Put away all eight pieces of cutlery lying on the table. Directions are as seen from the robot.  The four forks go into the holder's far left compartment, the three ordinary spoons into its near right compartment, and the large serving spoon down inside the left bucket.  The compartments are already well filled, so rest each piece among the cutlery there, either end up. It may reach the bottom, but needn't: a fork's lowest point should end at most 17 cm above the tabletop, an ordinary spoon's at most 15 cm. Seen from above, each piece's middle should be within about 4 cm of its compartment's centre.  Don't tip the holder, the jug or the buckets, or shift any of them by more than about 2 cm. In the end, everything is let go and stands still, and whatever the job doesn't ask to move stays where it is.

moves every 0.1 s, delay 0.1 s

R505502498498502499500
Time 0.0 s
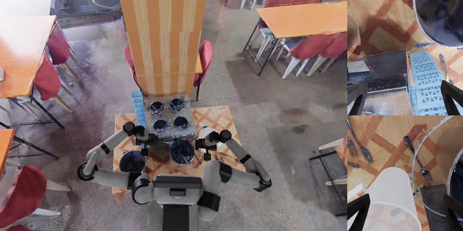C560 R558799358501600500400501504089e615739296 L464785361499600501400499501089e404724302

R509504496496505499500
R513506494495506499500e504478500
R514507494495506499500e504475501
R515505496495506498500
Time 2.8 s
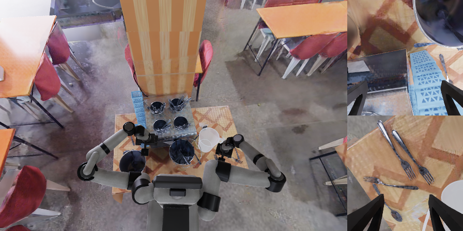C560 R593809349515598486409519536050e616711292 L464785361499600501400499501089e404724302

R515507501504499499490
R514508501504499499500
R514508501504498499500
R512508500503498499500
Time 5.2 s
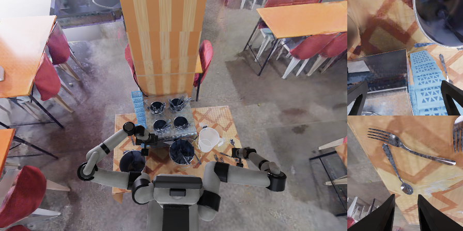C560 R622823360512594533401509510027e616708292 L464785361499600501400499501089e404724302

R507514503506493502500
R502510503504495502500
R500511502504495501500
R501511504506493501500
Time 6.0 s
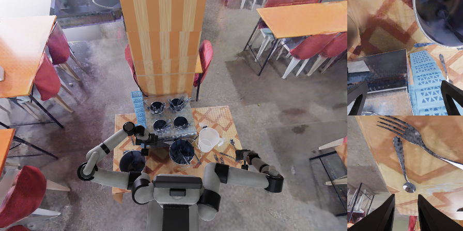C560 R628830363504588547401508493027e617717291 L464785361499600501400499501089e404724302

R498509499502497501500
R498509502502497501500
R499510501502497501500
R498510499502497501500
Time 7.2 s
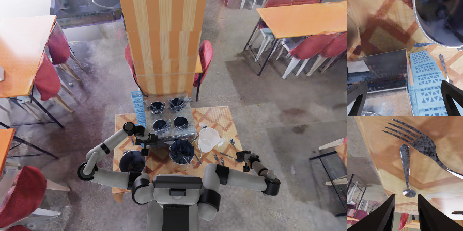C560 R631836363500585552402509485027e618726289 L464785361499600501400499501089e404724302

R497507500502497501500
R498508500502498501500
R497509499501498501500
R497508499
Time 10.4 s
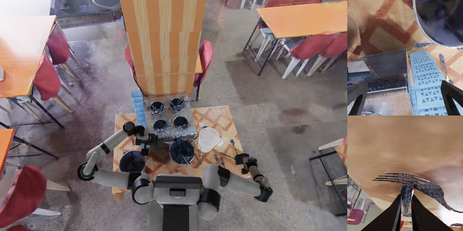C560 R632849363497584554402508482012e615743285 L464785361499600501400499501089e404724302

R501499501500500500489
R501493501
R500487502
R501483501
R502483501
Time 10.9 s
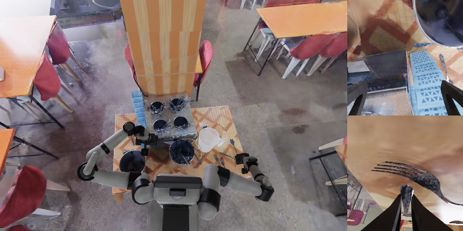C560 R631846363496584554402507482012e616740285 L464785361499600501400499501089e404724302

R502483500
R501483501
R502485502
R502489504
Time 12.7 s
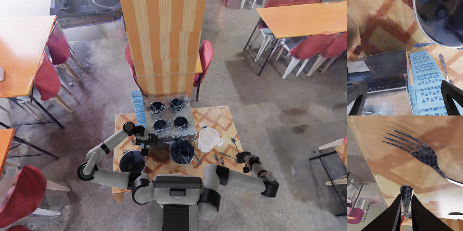C560 R631839363497584554402508482011e618730288 L464785361499600501400499501089e404724302

hold
R498495505501503501490
R496491509502505502490
R494489512502504502490
R495489512502504502490
R495490511501505502490
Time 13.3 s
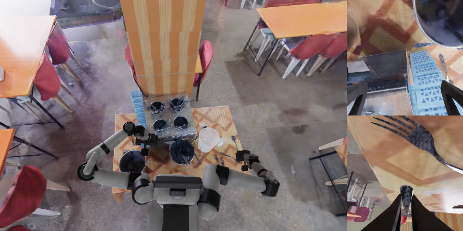C560 R629836366498582557401506488011e618728289 L464785361499600501400499501089e404724302

R495490510501505502490
R495490510501505502490
R497493507500503501490
R496493506500503502490
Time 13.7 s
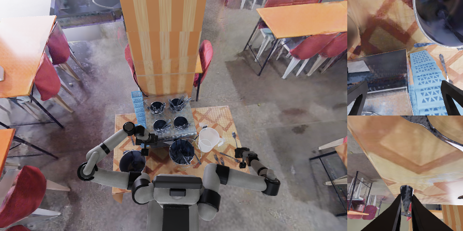C560 R627832371499581559400503494011e618726290 L464785361499600501400499501089e404724302

R495492507501504502490
R494490509501505502490
R494489510501505502490
R495489510501505502490
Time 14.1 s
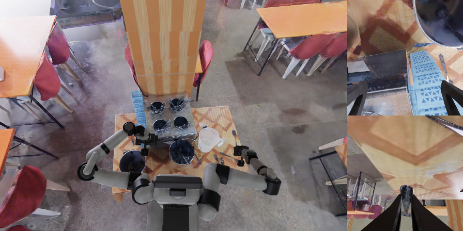C560 R625829374500580560400500501011e618724290 L464785361499600501400499501089e404724302

R494490509501504503490
R494490509500504503490
R496493506500503502490
R495492507501503502490
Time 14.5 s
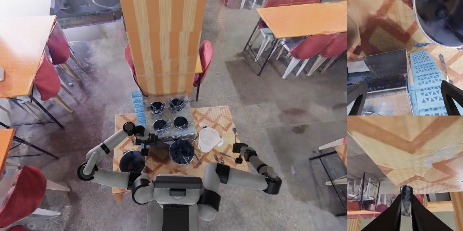C560 R623825377501579561400496507011e618722291 L464785361499600501400499501089e404724302

R494491507500504502490
R493489509500505502490
R494488510501505502490
R494489508501504503490
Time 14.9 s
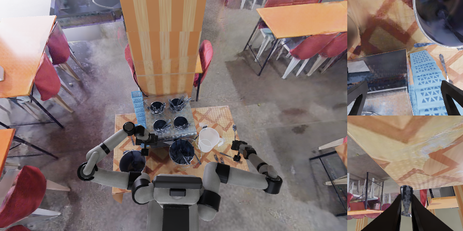C560 R621821381502579562401492513011e617721291 L464785361499600501400499501089e404724302

R493490507500504503490
R493489508500505502490
R494491507501503502490
R494492506501503503490
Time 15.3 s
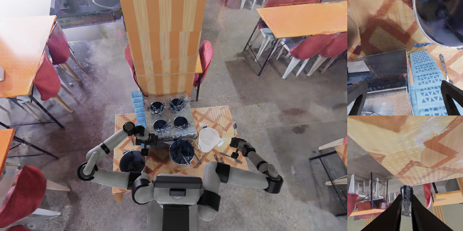C560 R618817384503578563402489519011e617719291 L464785361499600501400499501089e404724302

R494492506500504503490
R492489508500504503490
R491488509501504503490
R491489508500504503490
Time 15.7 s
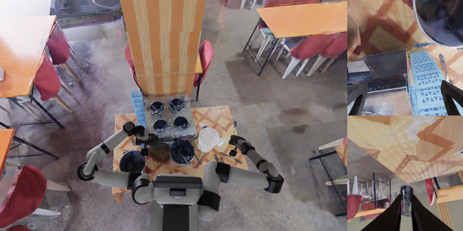C560 R616813387503578563404484524011e617717292 L464785361499600501400499501089e404724302

R491490507500504503490
R491489508501504503490
R492492506501503503490
R492492506500503503490
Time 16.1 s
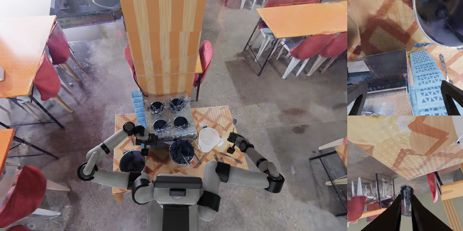C560 R613809389504577563406481530011e617716292 L464785361499600501400499501089e404724302

R492491506500504503490
R489489508500504504490
R487490507500504504490
R489490507500504504490
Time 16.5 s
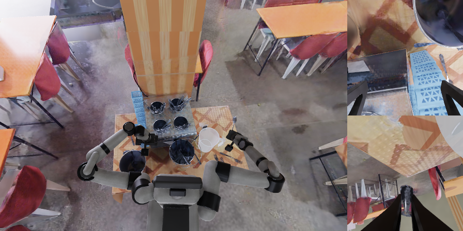C560 R611806392505578563409477535011e617714292 L464785361499600501400499501089e404724302

R487490507500504504490
R489490507501504504490
R489492506501503503490
R490492506500503503490
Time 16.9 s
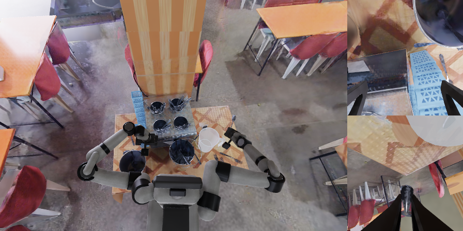C560 R607802394505578563413473540011e617714292 L464785361499600501400499501089e404724302

R489492506500503504490
R487490506500503505490
R487490506500503504490
R487489507500504504490
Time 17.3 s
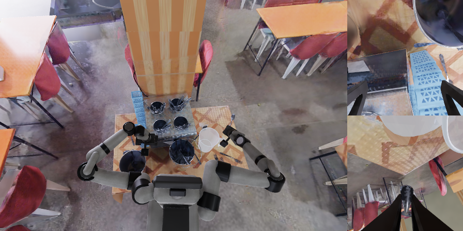C560 R603799396504578562416469545011e617714292 L464785361499600501400499501089e404724302

R486489507500504505490
R487489507500504505490
R489492506500502503490
R489492505500502503490
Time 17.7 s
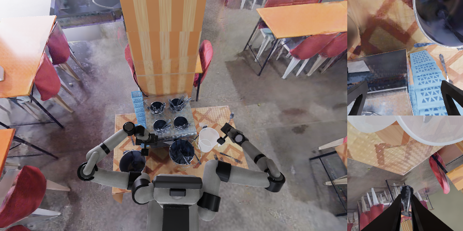C560 R599796398503579561421465550011e617713293 L464785361499600501400499501089e404724302

R487491505500503504490
R486488506500503505490
R486489506500503505490
R486489507500503504490
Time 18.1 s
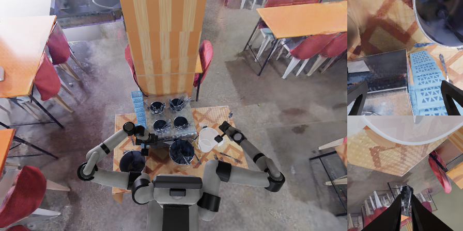C560 R595793399502580560425461553011e617714293 L464785361499600501400499501089e404724302

R485489507500503504490
R485488507500503505490
R489490505500503504490
R489490505500502504490
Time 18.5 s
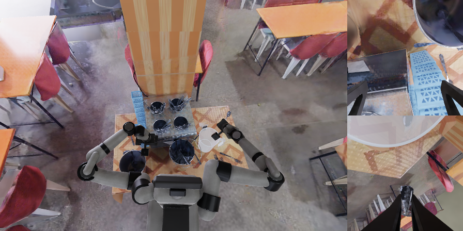C560 R590789401500581559430458558011e616715294 L464785361499600501400499501089e404724302

R487490505500502504490
R485489505500503505490
R485489505499503505490
R486489505499503505490
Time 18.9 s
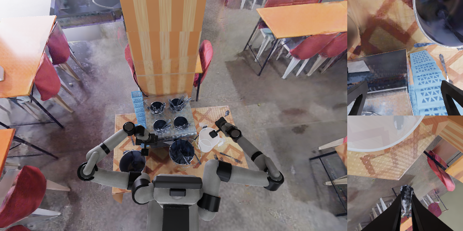C560 R586787402498581558435455561011e616715294 L464785361499600501400499501089e404724302

R486488506500502505490
R485488505500502505490
R488491504500502503490
R488491504499502503490
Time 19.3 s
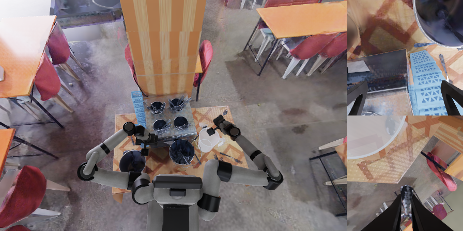C560 R582783403496582557440452564011e616716295 L464785361499600501400499501089e404724302

R487490504499502505490
R485488504499502505490
R485488504499502505490
R484488504499502505490
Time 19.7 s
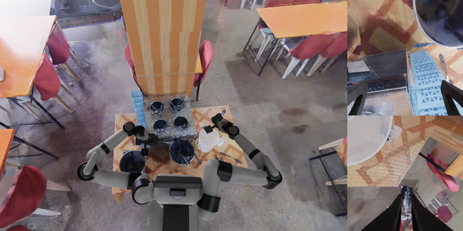C560 R577780404493583555445451568011e616717296 L464785361499600501400499501089e404724302

R486488504499502505490e497498505
R485488504499502505490e497497506
R489489504500502504490
R491490504500502504490
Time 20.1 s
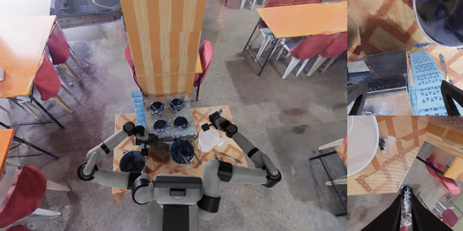C560 R572777405489584554451449570011e615717298 L464785361499600501400499501089e404724302

R489491502498502504490
R486490502498502505490
R485488503498502505490
R485489503498501505490
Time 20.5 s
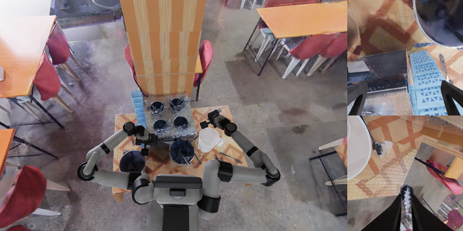C560 R568774405486585551457448574011e615718299 L464785361499600501400499501089e404724302

R484488503499501505490
R485488503499502505490
R489491502499501504490
R488491502499501504490
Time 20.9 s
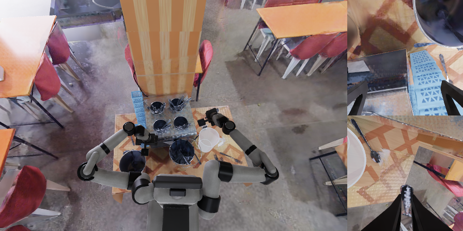C560 R564771406482585549462448576011e614719301 L464785361499600501400499501089e404724302

R488491502498501504490e497496506
R485489502498501505490e496495507
R486487503498502505490
R487487503498502505490
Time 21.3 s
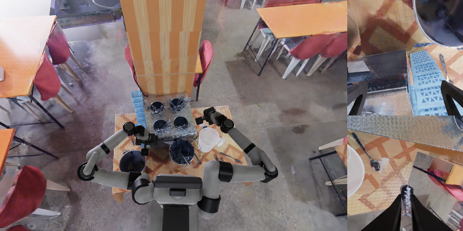C560 R559768406478586547466448579011e613718303 L464785361499600501400499501089e404724302

R486489501498501505490
R487489502498502505490
R486488502498502505490
R485488501497501505490
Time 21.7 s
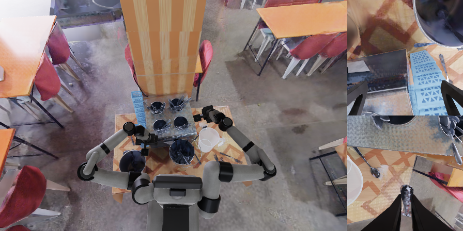C560 R554764406474586544472450582011e612719305 L464785361499600501400499501089e404724302

R485488501497501505490
R486488502498501506490
R486489502498501506490
R488490502497501505490e496496507
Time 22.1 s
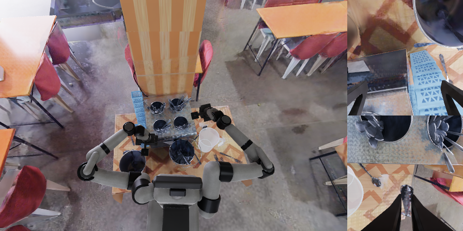C560 R548761406468586541477451584011e611720308 L464785361499600501400499501089e404724302

R488490502497501504490e496496507
R487488501498501504490
R485489500497501505490
R485490500496501506490
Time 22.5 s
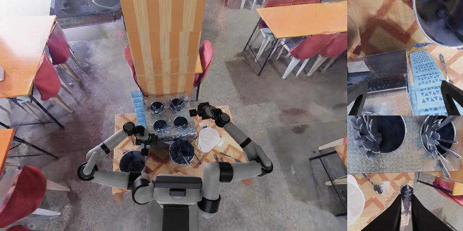C560 R544757406464585538482454587011e610719310 L464785361499600501400499501089e404724302

R486489501497501506490
R487489501497501505490
R486489500497501505490
R488490501497501504490
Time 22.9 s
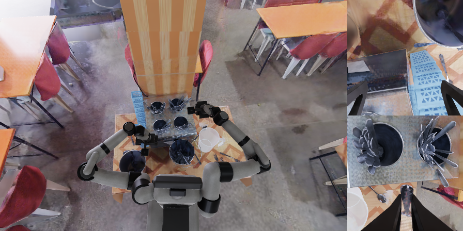C560 R539754405458584534487458590011e609720313 L464785361499600501400499501089e404724302

R487490501497501504490
R487490501497501505490
R485490499496500506490
R486489500496501505490
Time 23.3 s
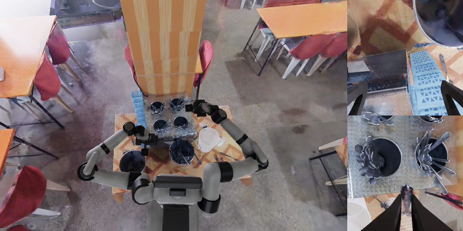C560 R534751405454583530490462592011e607721316 L464785361499600501400499501089e404724302

R486489500496501505490
R484489500496500505490
R488492500497500504490
R489492500497501504490
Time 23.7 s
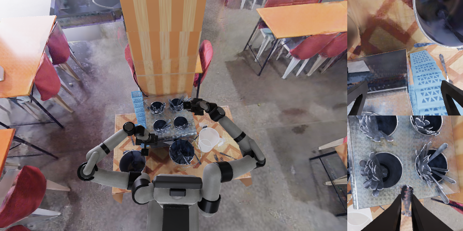C560 R529748405449582525494467594011e605722319 L464785361499600501400499501089e404724302

R487492499496501505490
R485490500496501505490
R485490500496500505490
R484490499496500505490
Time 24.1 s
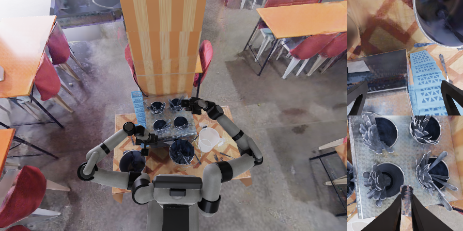C560 R525746404444580522497472596011e603723322 L464785361499600501400499501089e404724302

R485491499496501505490
R484492499495501505490
R484494499494500506490
R483495499494500506490
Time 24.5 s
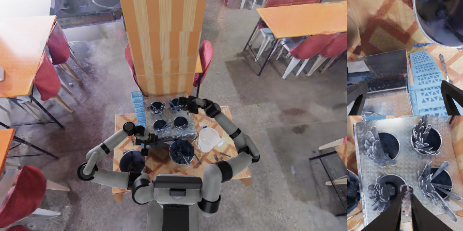C560 R519744404439578517500479598011e600724325 L464785361499600501400499501089e404724302

R483495499494500506490
R483495499494501505490
R488496499496500504490
R492502500498500503505
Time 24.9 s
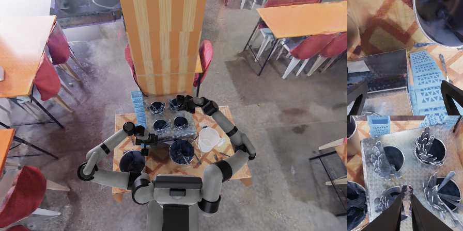C560 R513743403434575511502488599011e596725328 L464785361499600501400499501089e404724302

R494509501498500502500
R493513501497500503500
R493515502496501503500
R493516502496501503500
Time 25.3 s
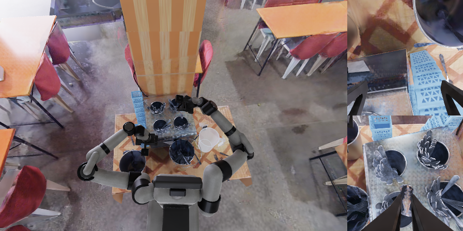C560 R511745403432573508502491600012e595727329 L464785361499600501400499501089e404724302

R492515501497500503500
R494512501498500502500
R497513501
R499513502
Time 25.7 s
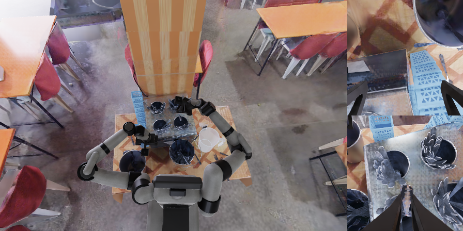C560 R510750403431572505503496600012e594731330 L464785361499600501400499501089e404724302

R500516503
R501518503
R502518504
R502517503
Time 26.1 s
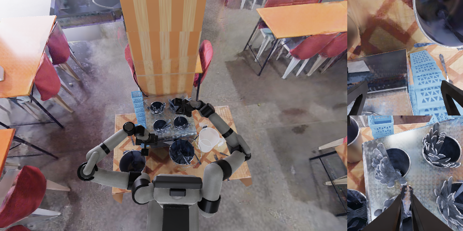C560 R509756403430571505503496600012e594733329 L464785361499600501400499501089e404724302

R503517504
R502517504
R502512503
R502512503
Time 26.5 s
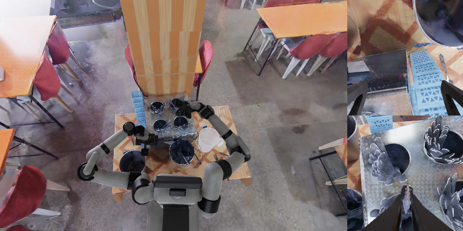C560 R510761403430571504503496600012e594736328 L464785361499600501400499501089e404724302

R501513503
R502518503
R502519503
R503518504
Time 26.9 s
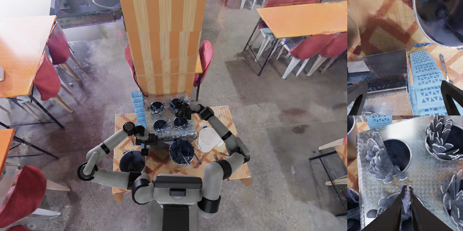C560 R510766404430571504502496600012e594738328 L464785361499600501400499501089e404724302

R502517504
R501517502
R502517503
R502512503
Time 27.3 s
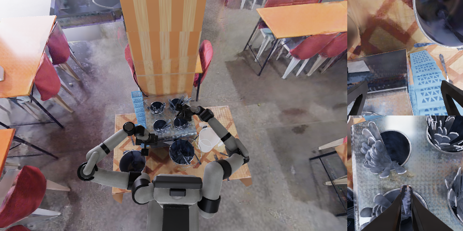C560 R511772404430571505503496600012e594741327 L464785361499600501400499501089e404724302

R501511503
R501511502
R501513502
R501513502
